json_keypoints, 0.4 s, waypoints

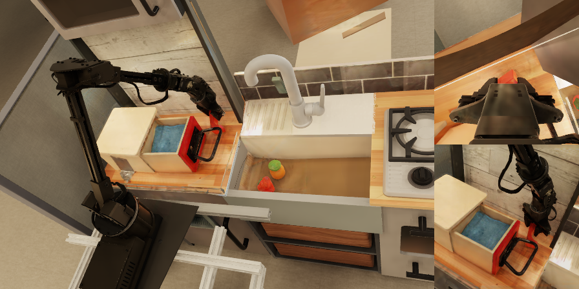R 348 -68 179, 24 1 -97, -37 -92 -10, 28. Camera -187 -506 838, 49 45 -75, 27 -89 -36
{"arm": {"points": [318.6, -68.3, 295.3, 356.7, -45.3, 181.3, 338.7, -89.9, 176.5]}}

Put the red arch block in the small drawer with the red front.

{"arm": {"points": [302.2, -58.5, 373.5, 341.0, -49.3, 259.8, 333.7, -67.8, 257.6]}}
